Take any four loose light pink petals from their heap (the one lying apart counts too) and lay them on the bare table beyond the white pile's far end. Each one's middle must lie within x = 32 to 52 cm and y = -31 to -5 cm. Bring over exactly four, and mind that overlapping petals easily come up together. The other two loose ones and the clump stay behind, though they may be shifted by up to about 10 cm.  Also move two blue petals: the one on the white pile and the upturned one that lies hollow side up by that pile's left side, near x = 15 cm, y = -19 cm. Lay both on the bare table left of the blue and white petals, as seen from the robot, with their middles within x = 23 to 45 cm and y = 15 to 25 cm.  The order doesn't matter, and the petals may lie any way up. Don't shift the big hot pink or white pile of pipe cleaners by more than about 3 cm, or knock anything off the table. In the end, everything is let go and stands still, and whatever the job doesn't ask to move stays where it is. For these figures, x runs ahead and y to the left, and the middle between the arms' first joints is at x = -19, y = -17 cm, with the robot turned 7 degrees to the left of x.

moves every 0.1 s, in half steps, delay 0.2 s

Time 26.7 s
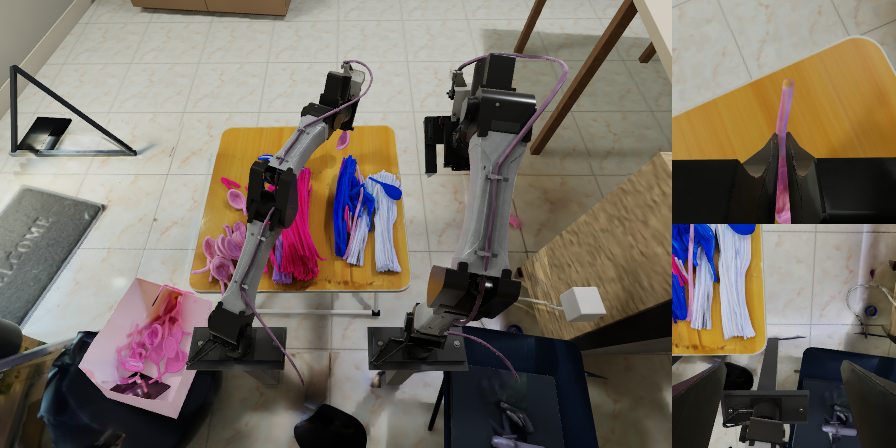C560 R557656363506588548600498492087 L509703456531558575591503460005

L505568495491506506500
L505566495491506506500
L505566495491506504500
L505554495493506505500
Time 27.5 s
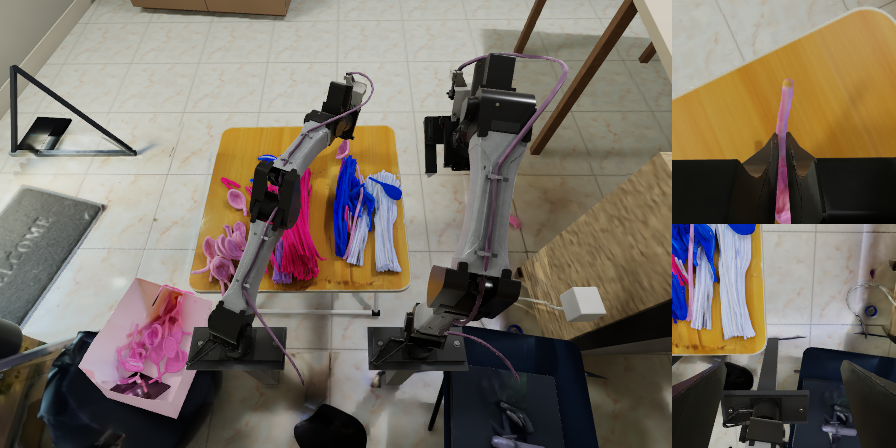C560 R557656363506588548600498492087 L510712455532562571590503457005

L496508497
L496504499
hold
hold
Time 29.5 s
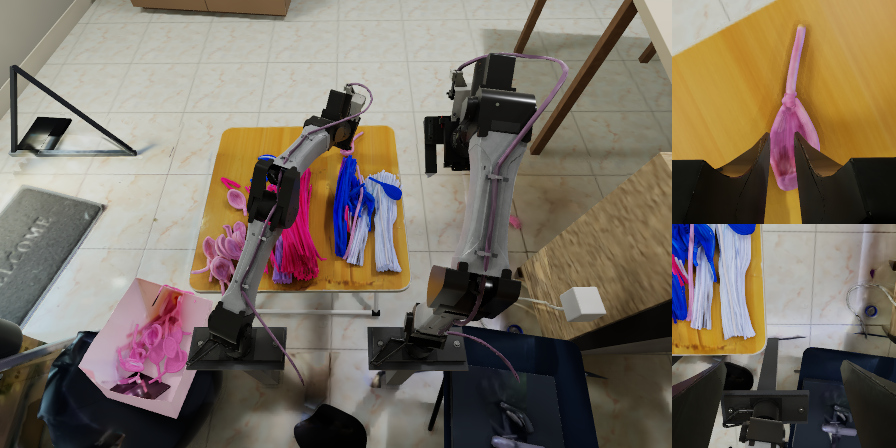C560 R557656363506588548600498492087 L508716448529571564588506453018

L524408462516538534500
L521424465514540535500
L522422472516540534500
L525412478519540530500
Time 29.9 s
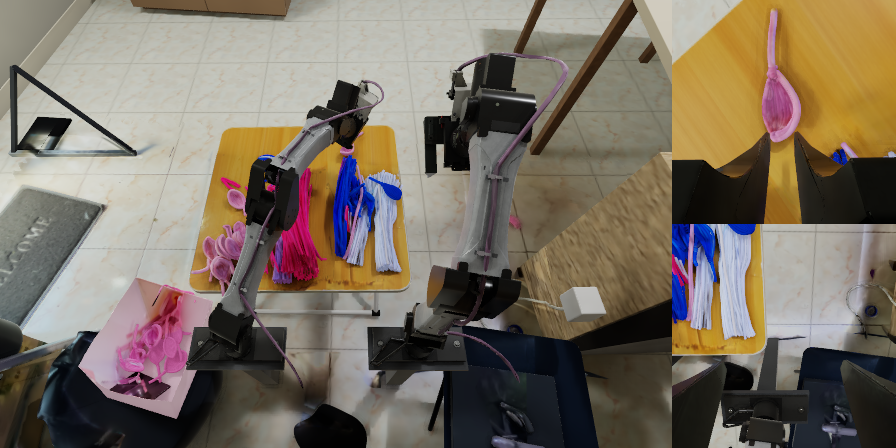C560 R557656363506588548600498492087 L510710440529575559578518440018

L525414476519542530500
L525418474519544528500
L526426472517544528500
L525426468515544527500
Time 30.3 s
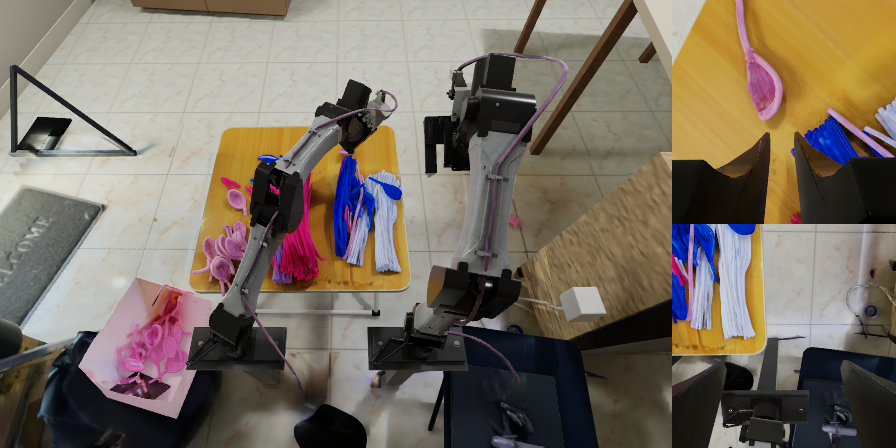C560 R557656363506588548600498492087 L514707433526581552557531424018

L525420468517544526500
L527420468516546523500
L525424466514546523500
L525430466514548521500
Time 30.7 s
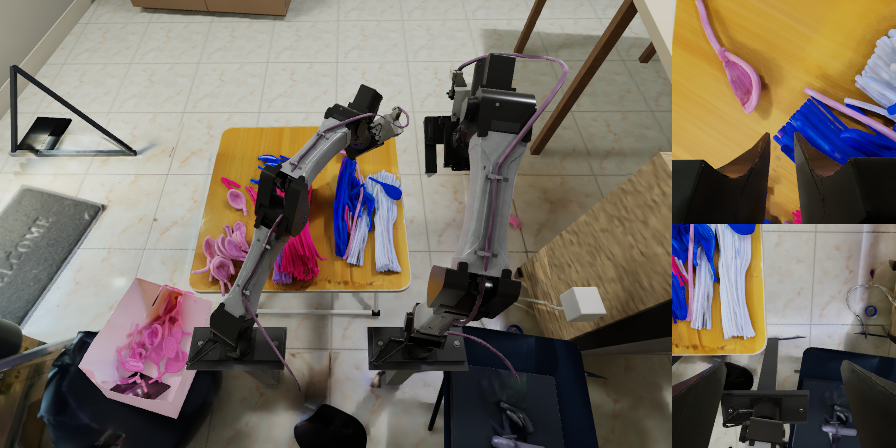C560 R557656363506588548600498492087 L516708426523586546536536414017

L527432468515548519500
L524434462512548521500
L521448457508550520500
L521462457506550522500
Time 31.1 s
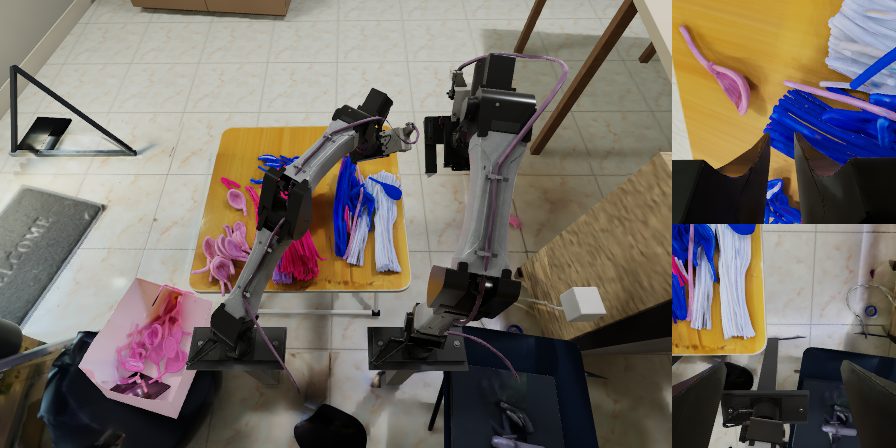C560 R557656363506588548600498492087 L520705419521589541511539409017

L519470455504550521500
L521472455504550519500
L523476456505552517500
L524474460503548515500
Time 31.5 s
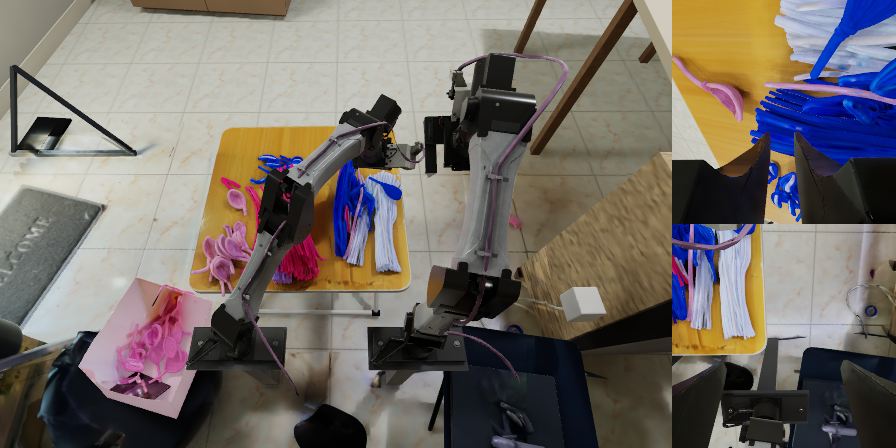C560 R557656363506588548600498492087 L522707411518592533481537409017

L520472471504540509500
L520476481506530503500
L517480487504522501500
L520478492505518497500
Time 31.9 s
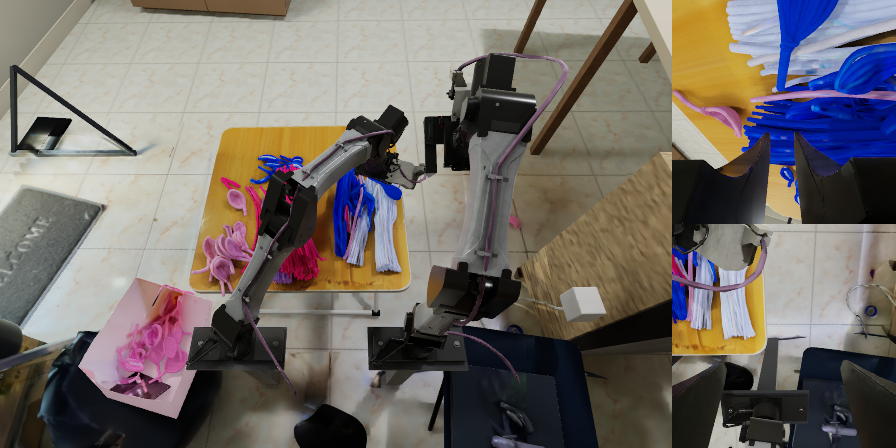C560 R557656363506588548600498492087 L524709406516595529460533414017

L520478492505514497500
L520484492503514496500
L520484492503514496500
L520490492501514496500
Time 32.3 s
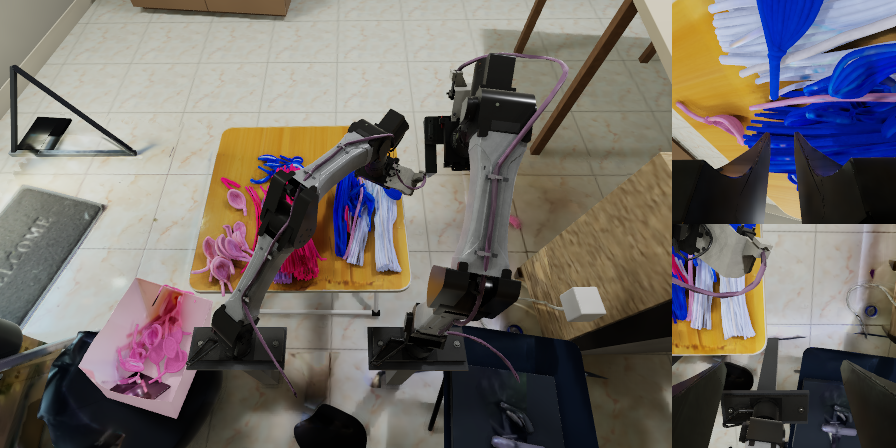C560 R557656363506588548600498492087 L524711405516595528455532417017

L518488491501510496500
L518486491501508496500
L516486491501506496500
L516486491501506494500
